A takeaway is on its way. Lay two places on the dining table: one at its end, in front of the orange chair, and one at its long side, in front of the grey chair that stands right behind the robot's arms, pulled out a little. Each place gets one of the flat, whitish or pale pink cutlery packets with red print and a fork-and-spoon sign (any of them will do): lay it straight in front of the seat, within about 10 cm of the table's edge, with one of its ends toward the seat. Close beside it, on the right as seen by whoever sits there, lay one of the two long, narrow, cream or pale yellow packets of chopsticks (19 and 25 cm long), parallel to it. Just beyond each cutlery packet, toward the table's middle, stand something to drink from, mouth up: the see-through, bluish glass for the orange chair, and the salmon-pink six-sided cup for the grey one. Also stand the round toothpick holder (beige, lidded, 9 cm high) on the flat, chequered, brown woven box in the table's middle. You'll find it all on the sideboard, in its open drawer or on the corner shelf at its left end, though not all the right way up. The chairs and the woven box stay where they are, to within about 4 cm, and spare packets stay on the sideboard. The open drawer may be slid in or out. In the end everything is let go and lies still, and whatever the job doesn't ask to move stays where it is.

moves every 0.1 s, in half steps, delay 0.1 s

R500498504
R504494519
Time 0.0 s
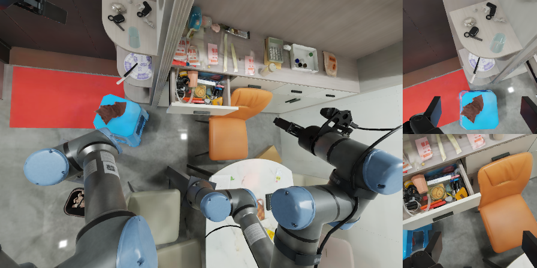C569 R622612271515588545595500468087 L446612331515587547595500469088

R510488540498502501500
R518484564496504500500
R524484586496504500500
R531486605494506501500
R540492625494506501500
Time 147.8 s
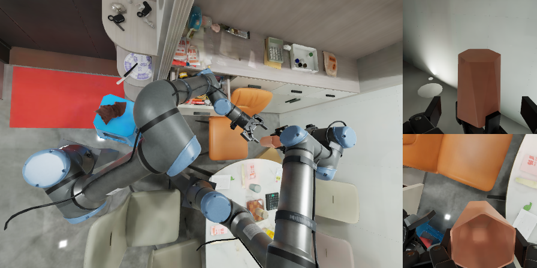C569 R660663258500600500536500407065 L653670263577479439562500578088

R507496496
R507496496
R505496497
R505498497
R503498498
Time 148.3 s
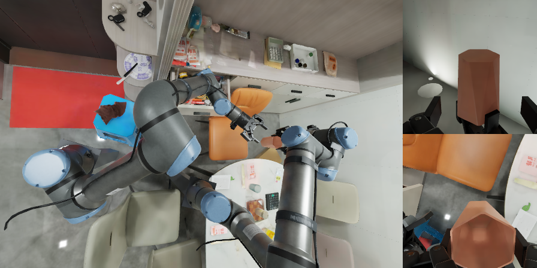C569 R660663257500600500536500407065 L653670263577479439562500578088

R503498498
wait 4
R507504496
R523516484500506500490
R550532463500512500490
R575550438500520500490
R596566412500526500490
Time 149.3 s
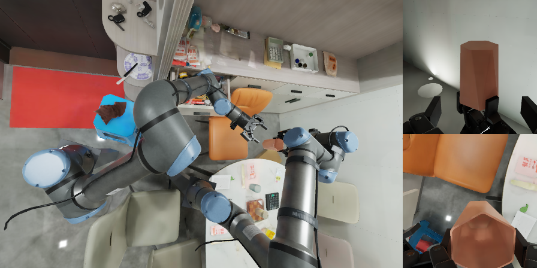C569 R667666253500600500532500405065 L653670263577479439562500578088

R609582383500532500490
R615594354500536500490
R611606324500540500490
R598614294500544500490
R578620266500546500490
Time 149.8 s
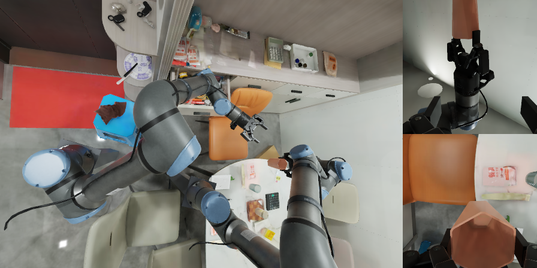C569 R691686222500600500505500400065 L653670263577479439562500578088

R552622249500546500490
R521624237500548500490
R489624234498548501490
R456620237498548501490
R427614255500544500490
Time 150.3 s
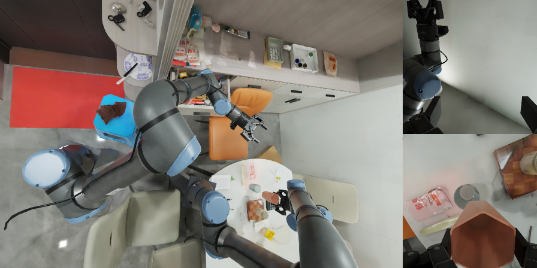C569 R699713164500600500468500405065 L653670263577479439562500578088

R404606275500542500490
R390596302500540500490
R384584331501536502490
R388572364500530500490
R403558397500524500490
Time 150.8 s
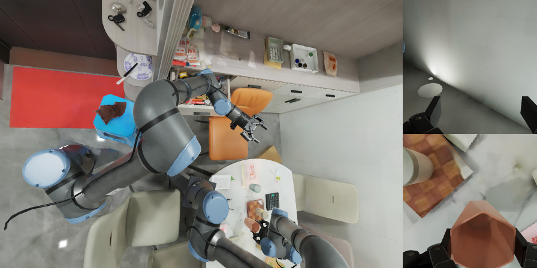C569 R676735117500600500440500420065 L653670263577479439562500578088

R422542428500518500490
R451526457501512502490
R478512483
R496504498
hold
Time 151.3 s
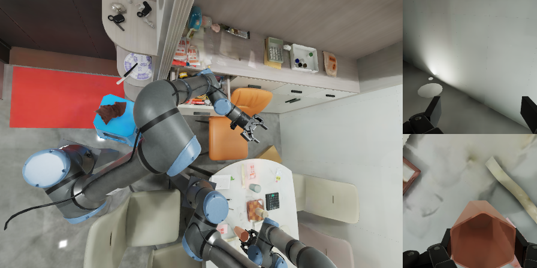C569 R664743104500600500431500427065 L653670263577479439562500578088

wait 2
R498512501
R498524501
R500534500
R500534500
R500534500
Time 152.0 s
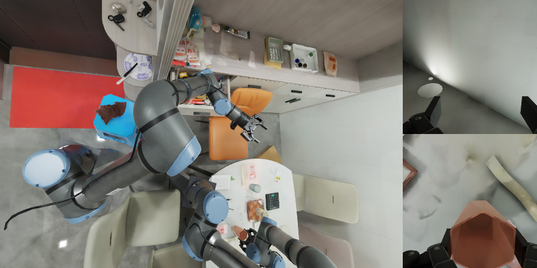C569 R663747105499600500431500427065 L653670263577479439562500578088

R500524500
R500516500
R502508499
R502510499
R502508499
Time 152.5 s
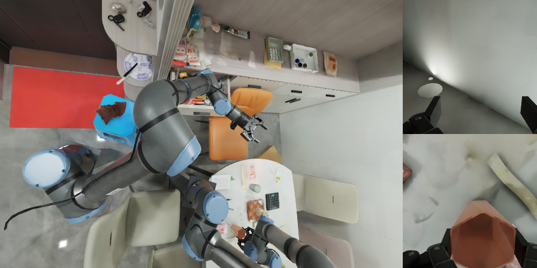C569 R663751105499600500431500427065 L653670263577479439562500578088

R500506500
hold
R500500500499500498522
R500500500499500498522
R500500500500500500522
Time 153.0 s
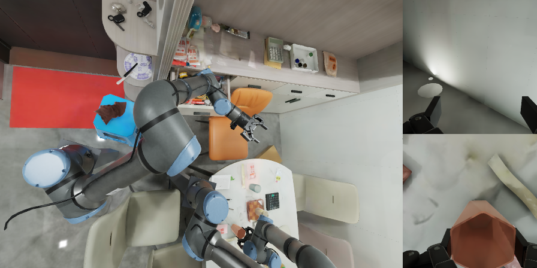C569 R663752104500600500431500427068 L653670263577479439562500578088

R500500500500500500517
R500488500500500500505
R500476500
R500466500
R500466500
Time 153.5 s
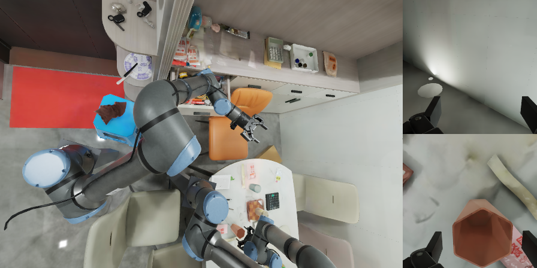C569 R663750104500600500431500427087 L653670263577479439562500578088

R500466500
R500466500
R500464500
R500464500
R500476500
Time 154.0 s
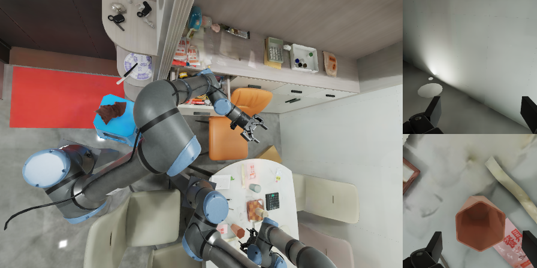C569 R663742104500600500431500427087 L653670263577479439562500578088

R500488500
hold
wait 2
R496478498
R484430496
R464370494
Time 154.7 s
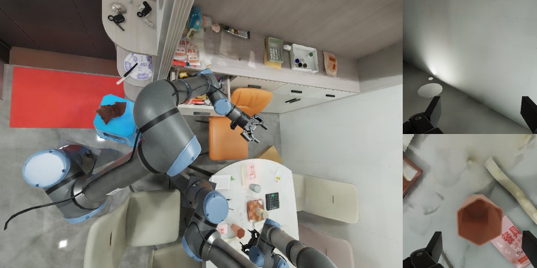C569 R663738104500600500431500427087 L653670263577479439562500578088

R445336498
R437344503
R449392508
R473450505
R491488501
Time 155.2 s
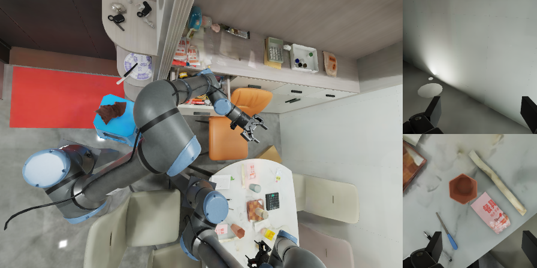C569 R653709105500600500431500427087 L653670263577479439562500578088

hold
hold
hold
hold
hold
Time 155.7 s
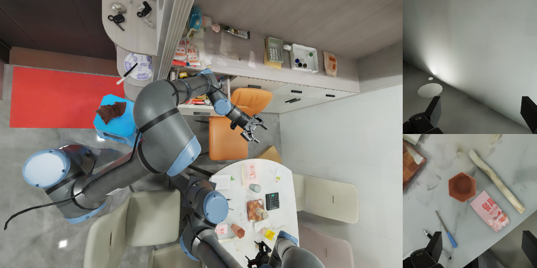C569 R651708105500600500431500427087 L653670263577479439562500578088

hold
hold
hold
hold
hold
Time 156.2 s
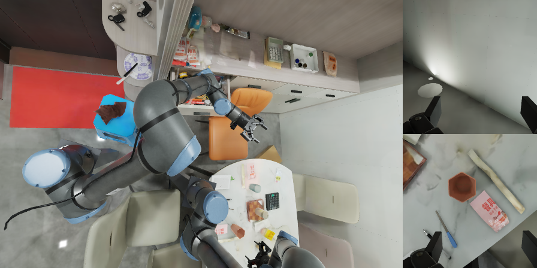C569 R651708105500600500431500427087 L653670263577479439562500578088

hold
hold
hold
hold
hold
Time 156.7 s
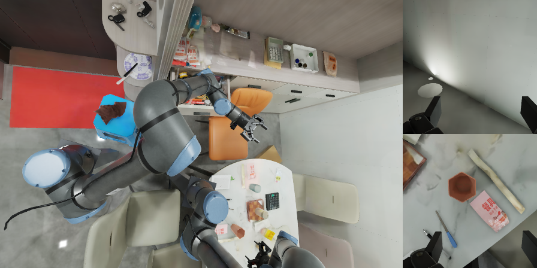C569 R651708105500600500431500427087 L653670263577479439562500578088

done
